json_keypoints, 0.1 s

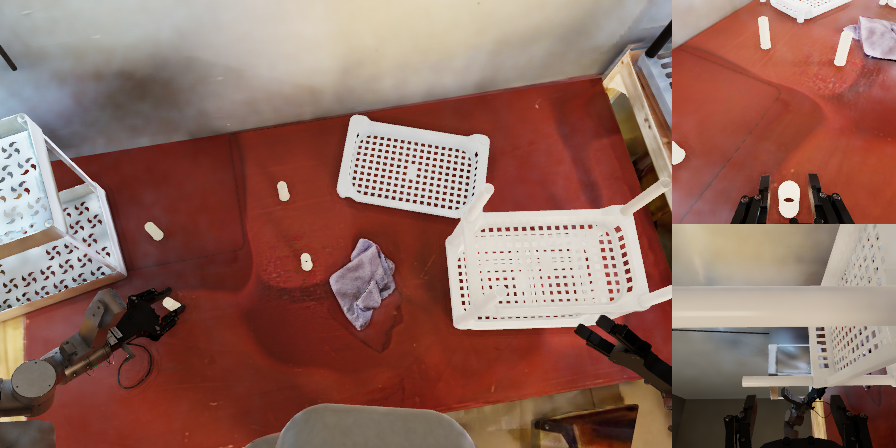R 215 -367 226, 64 76 0, 0 0 -100, 69. L 312 313 44, 55 -66 -50, -77 -64 0, 35. Camera 106 21 1084, 31 -1 -95, -4 -100 0
{"right": {"points": [137.7, -458.5, 225.6, 215.0, -366.8, 270.1, 214.9, -366.6, 181.1]}, "left": {"points": [245.7, 392.6, 104.3, 291.0, 295.4, 43.8, 333.1, 330.5, 43.8]}}

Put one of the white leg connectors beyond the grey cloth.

{"right": {"points": [137.7, -458.6, 225.4, 215.1, -366.9, 270.4, 215.1, -366.8, 180.7]}, "left": {"points": [245.8, 392.3, 101.4, 303.2, 305.3, 40.8, 321.3, 320.4, 40.8]}}
